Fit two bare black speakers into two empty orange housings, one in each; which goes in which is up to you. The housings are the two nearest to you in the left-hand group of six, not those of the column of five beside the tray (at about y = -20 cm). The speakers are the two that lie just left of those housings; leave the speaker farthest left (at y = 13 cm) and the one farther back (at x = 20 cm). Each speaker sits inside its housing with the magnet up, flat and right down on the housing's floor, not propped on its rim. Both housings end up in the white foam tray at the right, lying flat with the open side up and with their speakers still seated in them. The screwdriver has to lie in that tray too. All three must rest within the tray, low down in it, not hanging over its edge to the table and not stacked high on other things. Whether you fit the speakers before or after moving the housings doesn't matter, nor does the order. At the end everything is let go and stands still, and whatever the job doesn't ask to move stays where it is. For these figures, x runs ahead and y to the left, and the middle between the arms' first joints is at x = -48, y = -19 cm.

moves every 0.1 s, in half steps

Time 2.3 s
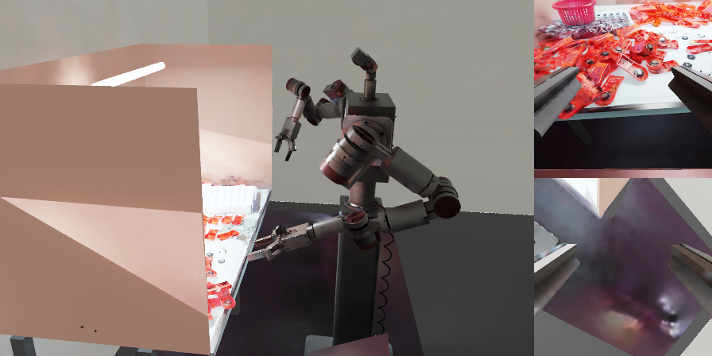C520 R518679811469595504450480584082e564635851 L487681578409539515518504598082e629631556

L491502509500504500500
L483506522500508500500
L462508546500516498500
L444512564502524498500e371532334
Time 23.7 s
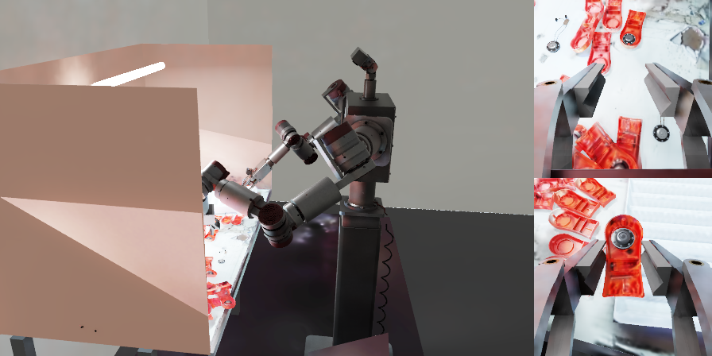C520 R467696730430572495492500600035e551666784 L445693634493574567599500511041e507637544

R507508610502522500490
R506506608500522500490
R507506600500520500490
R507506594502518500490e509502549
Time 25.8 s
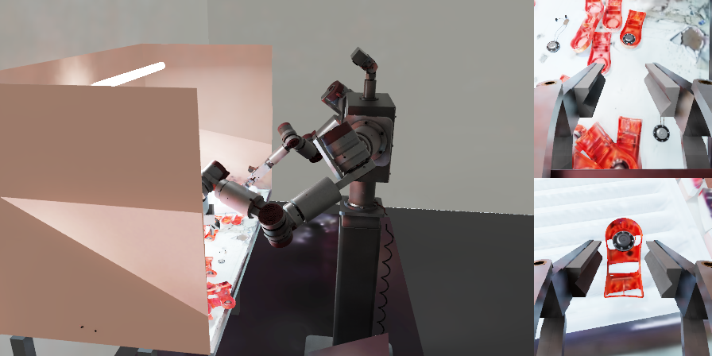C520 R468705764431572512517500599044e560669801 L445693634493574567599500511041e507637544

hold
hold
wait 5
R500486500
R500472500
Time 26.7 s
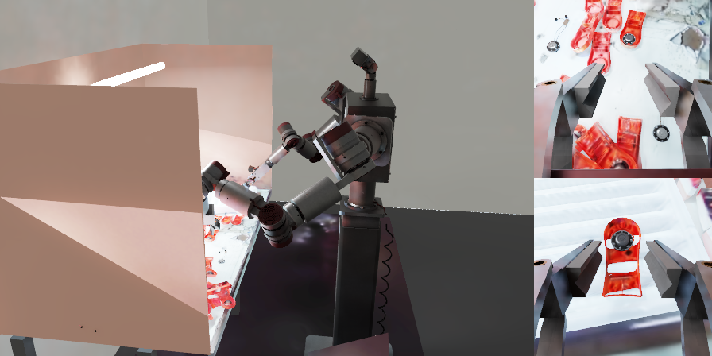C520 R468705764432572512517499599044e560669801 L445693634493574567599500511041e507637544

R497452494
R494440489500498498500
R484462458499494494482
R475488431501492492482
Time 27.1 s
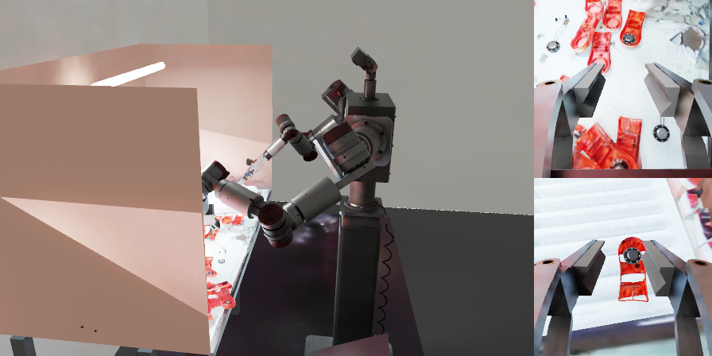C520 R466696759434574511514499599033e551665794 L445693634493574567599500511041e507637544

R467502404503488490489
R460506384502484488500
R457506377504484485500
R457506377504484485500
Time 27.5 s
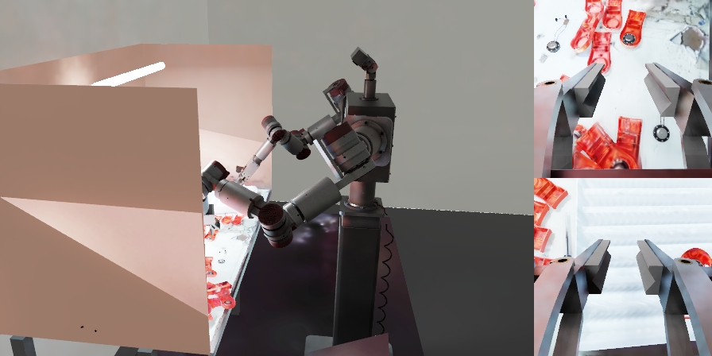C520 R459699740440580508506494600027e542658780 L445693634493574567599500511041e507637544

R462502384503484490500
R466504400505486489500
R476500429503490494500
R486494453502494498500
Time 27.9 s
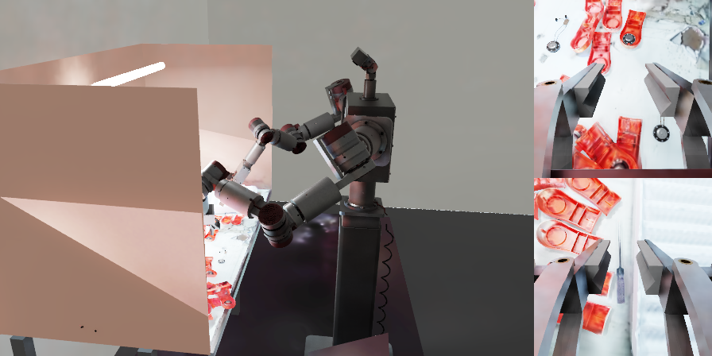C520 R452700719446584505495491600027e536646764 L445693634493574567599500511041e507637544

R493498479
R499496492
Re507504493
hold
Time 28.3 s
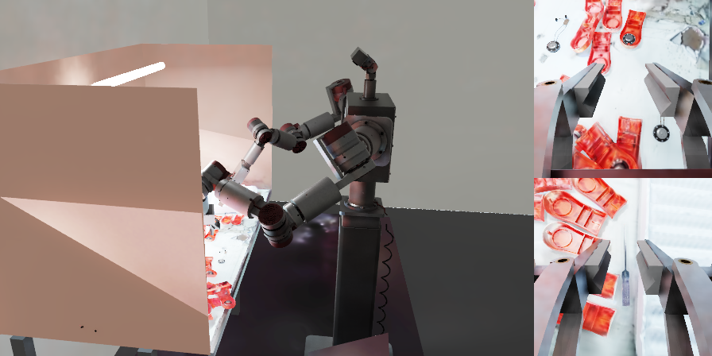C520 R452700717447584505494491599027e535645762 L445693634493574567599500511041e507637544

hold
hold
hold
hold
R496512503500500500489
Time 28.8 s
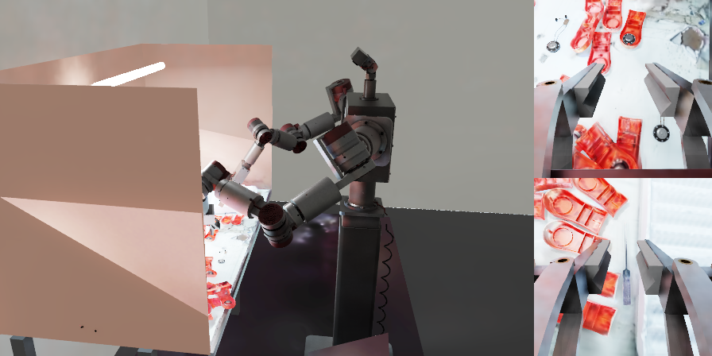C520 R452700717447584505494491599024e536645761 L445693634493574567599500511041e507637544

R493524505500500500489
R493538509500502500493
R493546511
R497540508
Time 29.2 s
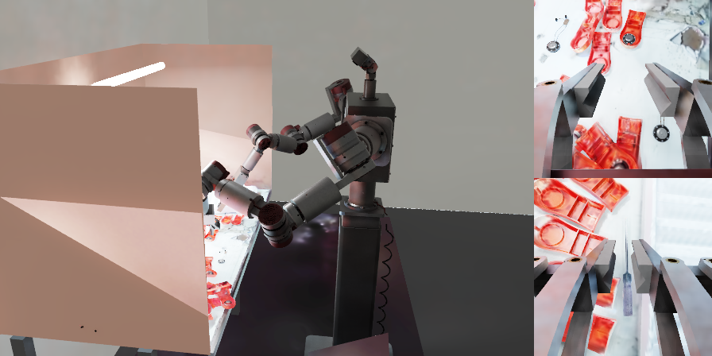C520 R450707718446584504494491599016e537647762 L445693634493574567599500511041e507637544

R501530506
R500522502
R500520502
R500512502500500500485
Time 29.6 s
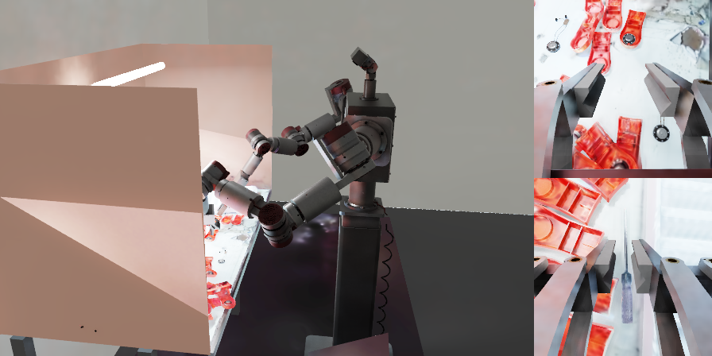C520 R450712719446584504495491599011e538649763 L445693634493574567599500511041e507637544

R502504500500500500485e509504493
R502502500500500500495e507502493
hold
hold
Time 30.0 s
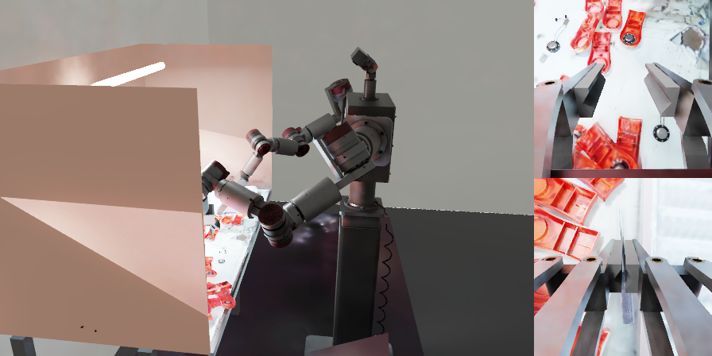C520 R450712719446584505495491599002e539649762 L445693634493574567599500511041e507637544

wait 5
R500490498
R500482498
R499460494
R499442490
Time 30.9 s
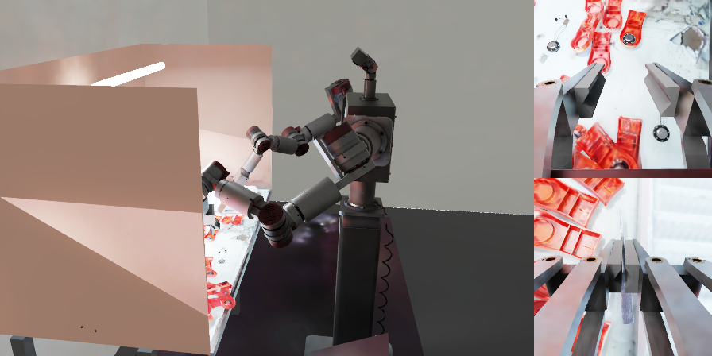C520 R450707719447584505495491599002e538648762 L445693634493574567599500511041e507637544

R497436490
R495436495
R488456514
R482476533
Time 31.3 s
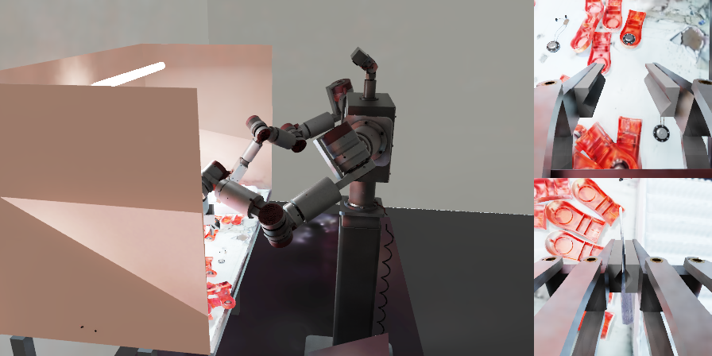C520 R449697719446584505494491599002e535644762 L445693634493574567599500511041e507637544

R478496559500504500499
R472508576500506500499e498516533
R468512589500506500499e501518538
R468514593500508500499
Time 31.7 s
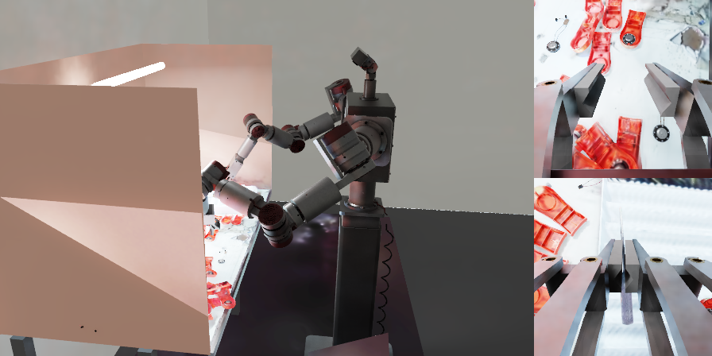C520 R444697733447584506497491600002e534646768 L445693634493574567599500511041e507637544

R466514593500508500499
R466514593
R472510580500504500499
R477508568500506500499
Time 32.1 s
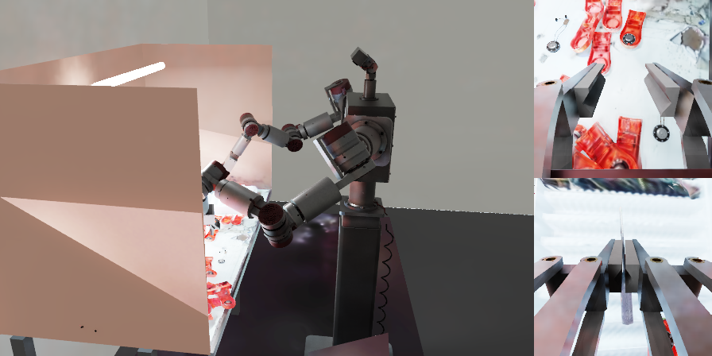C520 R437700751447584508501491600002e533648778 L445693634493574567599500511041e507637544

R484506545
R490504528e504502499
R496502513e505502493
hold
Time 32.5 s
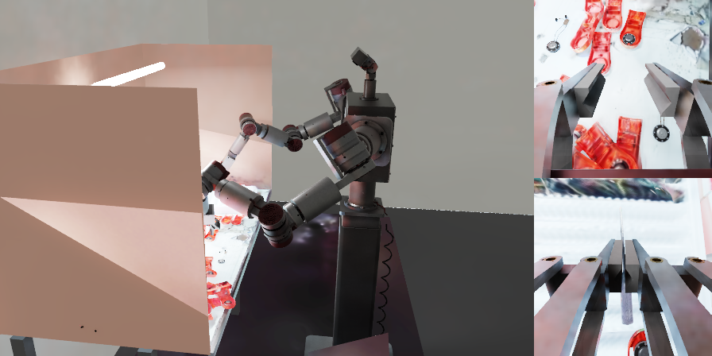C520 R435700758447584509502491600002e533649780 L445693634493574567599500511041e507637544

hold
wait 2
R500510500
R500522500
R500524500
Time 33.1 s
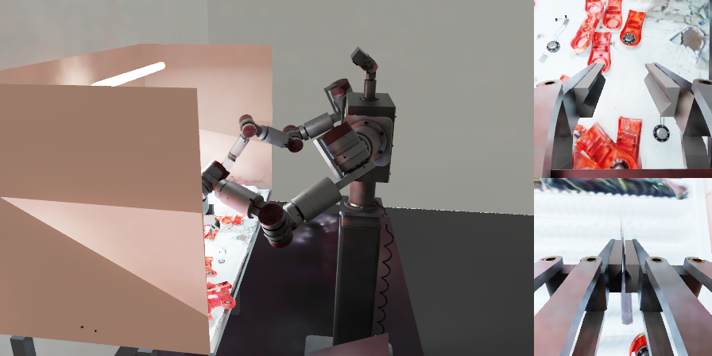C520 R434703758447584509502491600002e534649780 L445693634493574567599500511041e507637544

R500520500
R500512500500500500518
R500504500500500500518
R500500500500500500513
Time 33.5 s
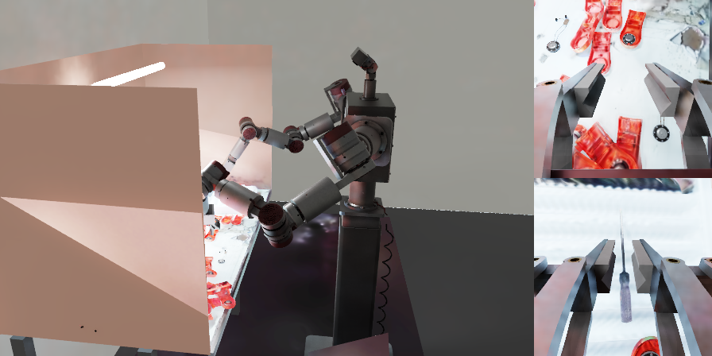C520 R434705758447584509502491600017e534650780 L445693634493574567599500511041e507637544

hold
hold
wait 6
R500488500 L502502512
R502476500 L503504526500504500500
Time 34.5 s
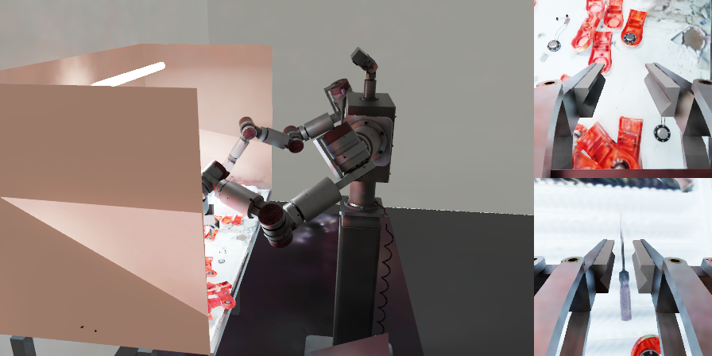C520 R435704758447584509502491600018e535650780 L445694634493574567599500511041e507637546

R521462503 L505510556502508500500
R539452505498500498500 L505514584504508499500
R576452508496498499540 L508518608504510501500
R605456514496496499540 L510520620504512501500
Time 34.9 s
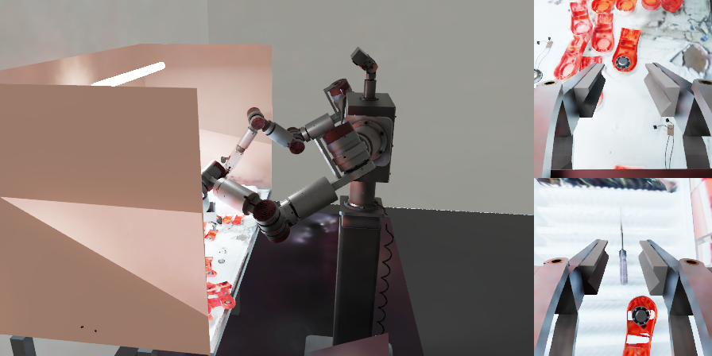C520 R447693758447584506501493600040e537653783 L446698652497573569600500504041e503639557

R619464516496496497540 L513526609504512499500
R621466516496496497533e537534521 L511528593502510500500e491514586
R621466516496496497521 L507526556e500514559
R623466516496496497509 L508524527
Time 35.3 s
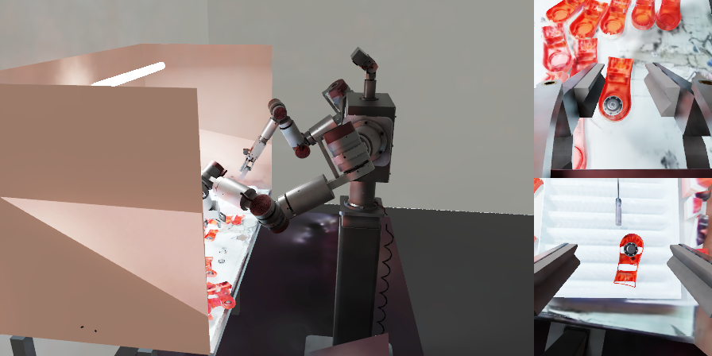C520 R473685761449586501497497600082e543659787 L448703669501572570600500498041e501641572

R611468515496496499500 L501514508
R599472513496496499500 L502504502
R566482509
R539488505
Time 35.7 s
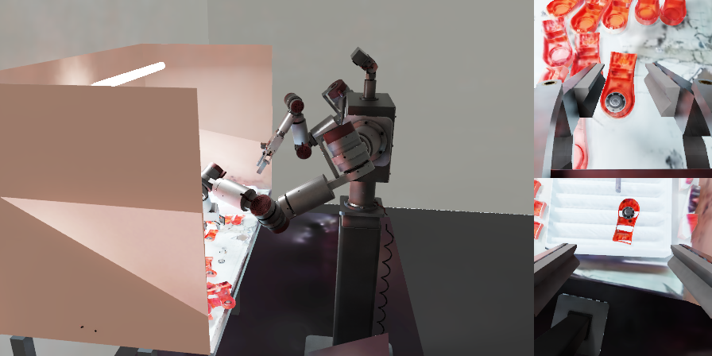C520 R490680763450586498495499600082e545661789 L448705668501572569600500499041e501642572

R518494502
R506498499e492496519
R504500497e485490540
Re480488549
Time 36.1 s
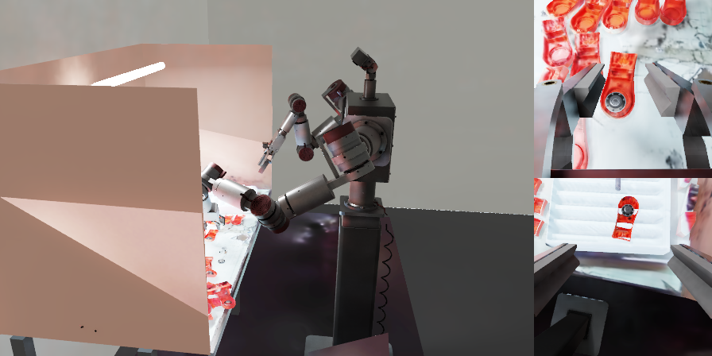C520 R492680763449586498495500600082e548662785 L448705668501572569600500499041e501642572

Re481488551
Re480488547
Re480488549
Re509502475 L504506501500500500474
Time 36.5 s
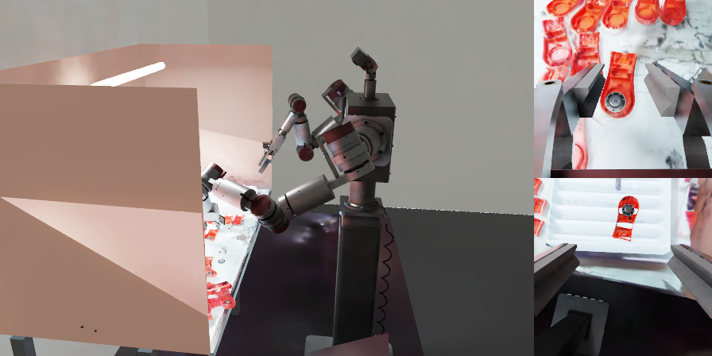C520 R492679764449586498495499600082e548662784 L448705668501572569600500499036e501642572

Re509502475 L508510501500498500474
R503502496 L510514501500498500484
L510518499
L508520499
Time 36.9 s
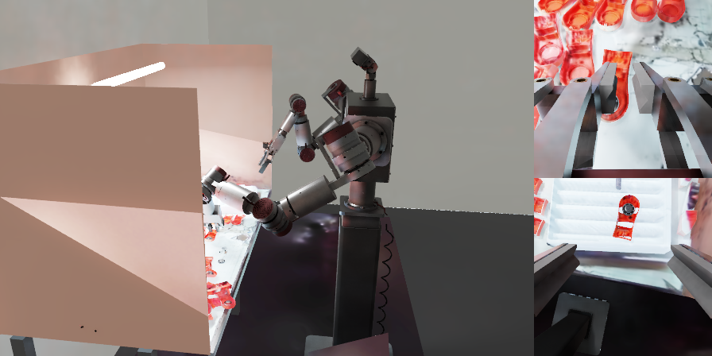C520 R492680763450586498495499600082e549662782 L450708669500572570600500500016e503644571

L506520499500498500500
L504518501
L502516500
L502508500502500500485
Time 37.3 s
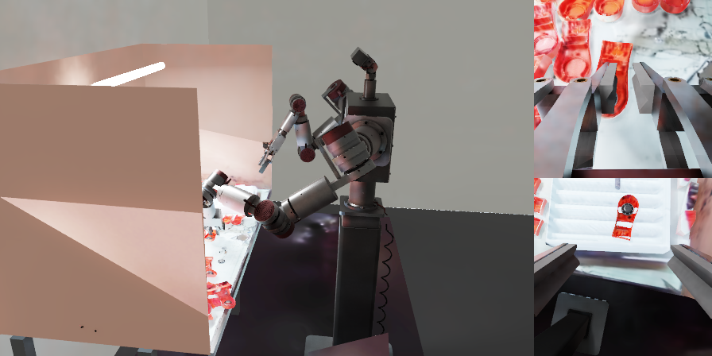C520 R492680764450586498495499600082e549662782 L450711668499572570600501501011e504645571

L502504500500500500485
L500502500500500498495
hold
hold
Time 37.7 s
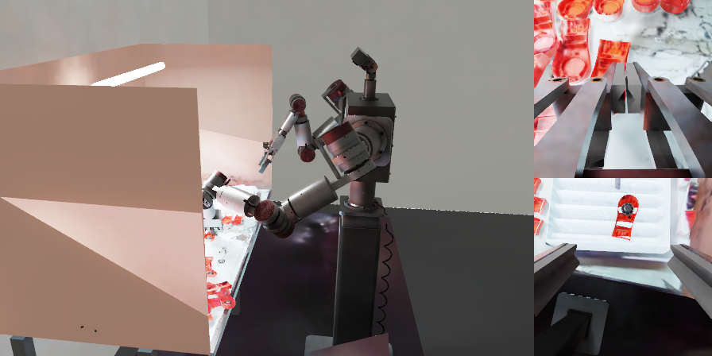C520 R492680764450586498495499600082e549662781 L450711668500571570600500501001e504645571

hold
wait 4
L500490500
L500482500
L504466512500496502500
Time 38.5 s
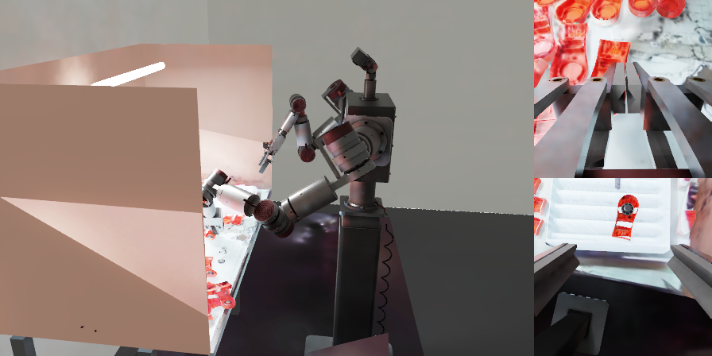C520 R492680764450586498495499600082e549662781 L451708670500571570600499501001e504645571

L507452525500494502500
L517456552500488502500
L525462577500482502500
L530470589499482504500
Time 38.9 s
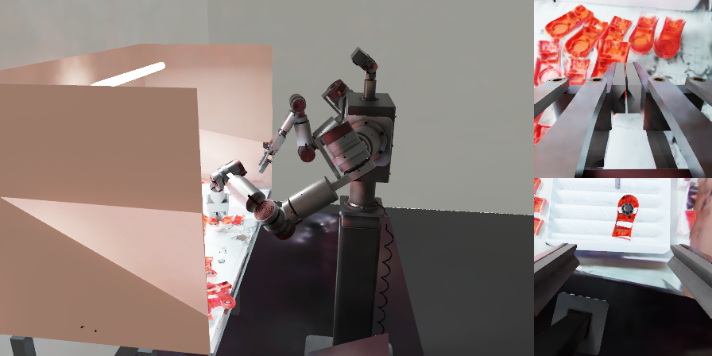C520 R492680764450586498495499600082e549662781 L453700679492572569599499512001e504645571

L533474598500480502500
L534480602500482502500e518520576
L538484604500482502500e524520588
L543488609500484502500
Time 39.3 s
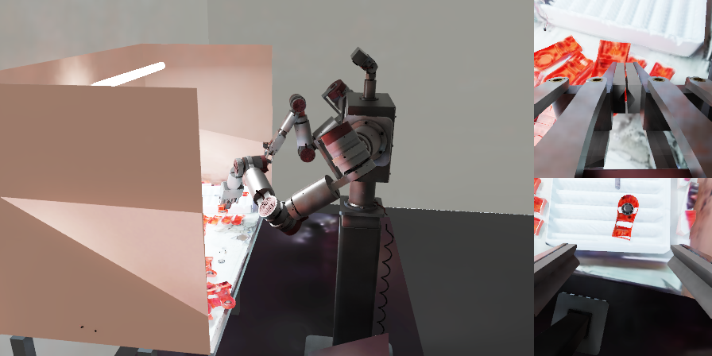C520 R492680764450586498495499600082e549662781 L461696702479572567595499531001e508649588

L541494608500486502500
L539498608500486502500
L541500610500486502500
L538498602500488502500
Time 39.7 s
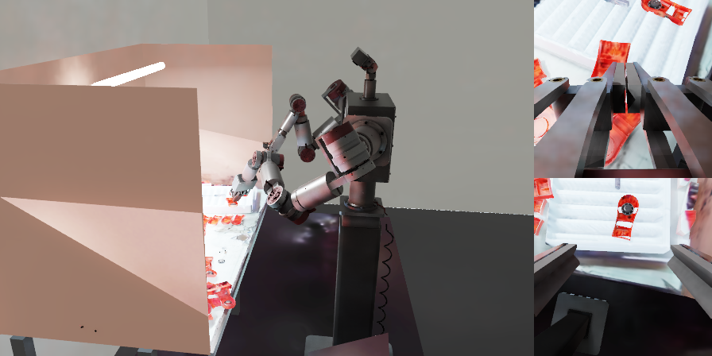C520 R492680764450586498495499600082e549662781 L467697721472572563591499542001e513648606

L535498594500490502500
L531496579500492502500e517460568
L527496565500494502500e511458555
L512494543
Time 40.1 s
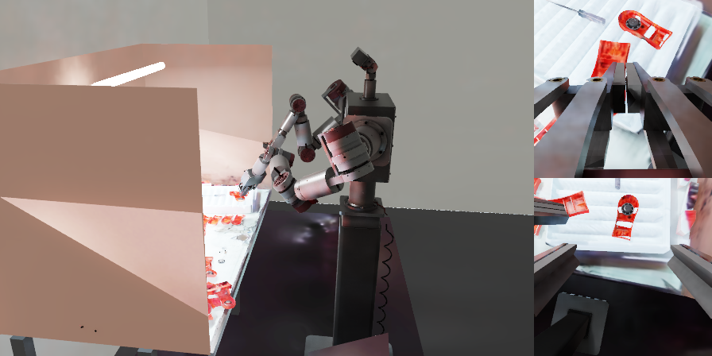C520 R492680764450586498495499600082e549662781 L473697738467572561587499549001e519641622

L510494529500498502500
L506498513
L499498504
hold
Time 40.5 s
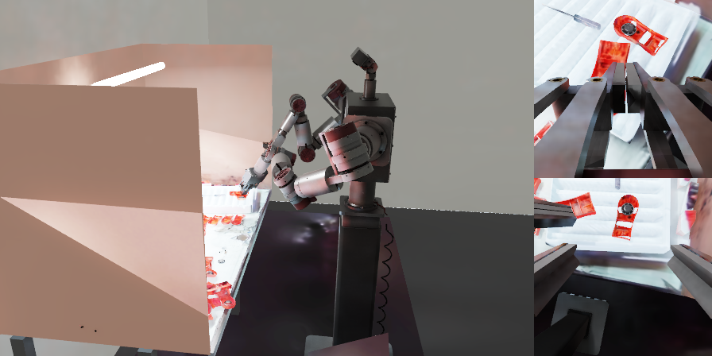C520 R492680764450586498495499600082e549662781 L474697741466572561587499550002e519638625

hold
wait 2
L498508502
L499520504
L499526506
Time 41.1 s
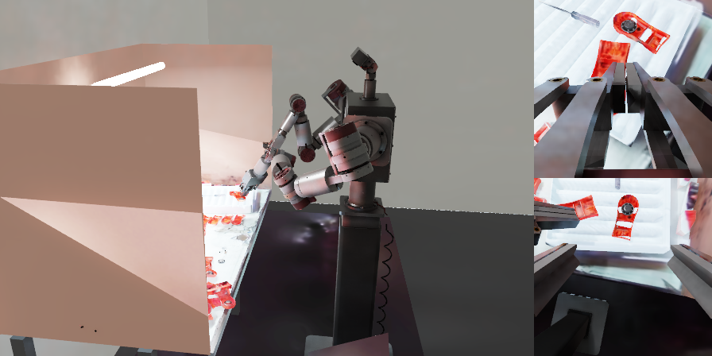C520 R492680764450586498495499600082e549662781 L474700742466572561587500549002e519638625

L497528506
L496522503
L498518500
L500510500500498500514e494492501
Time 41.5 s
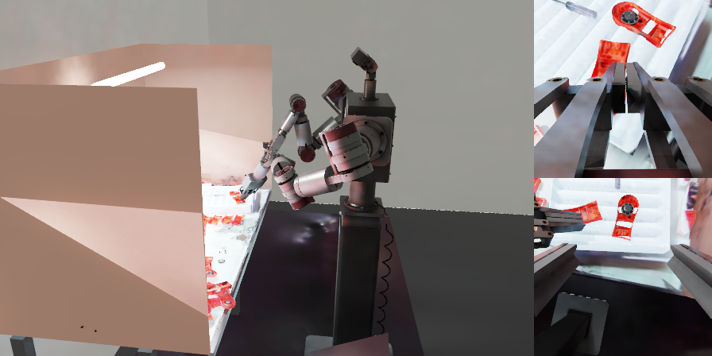C520 R492680764450586498495499600082e549662781 L473704742465571561587500549002e520637626

L500502500500500500512e492492499
L496498501500502500508
hold
hold
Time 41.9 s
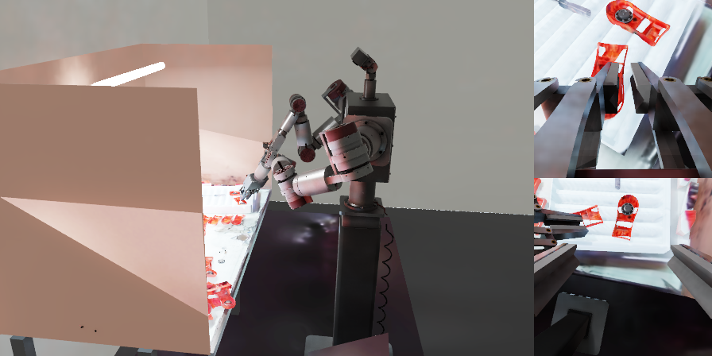C520 R492680764450586498495499600082e549662781 L475704743467572561587499549012e519636626

hold
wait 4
L500490498
L500482498
L501468496
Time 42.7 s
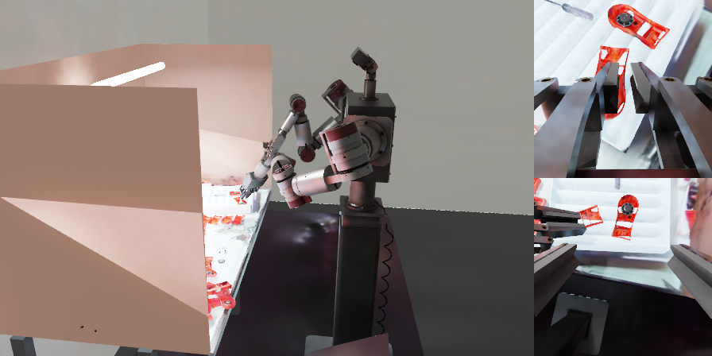C520 R492680764450586498495499600082e549662781 L475702743466572561587499549012e518635626

L505456491
L516446466500500502540e450480460
L527440444500498502540e442484443
L522448437498500502540
